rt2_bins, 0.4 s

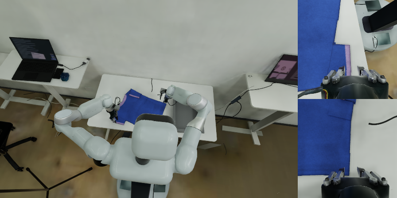R 618 -130 74, 21 16 -96, 96 -23 17, 36. L 370 291 40, -21 -17 -96, -96 20 17, 34. Camera -128 -29 1466, 47 3 -88, 11 -99 2

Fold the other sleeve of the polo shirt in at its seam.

0 128 128 128 128 128 128 156 126 126 120 127 128 125 170
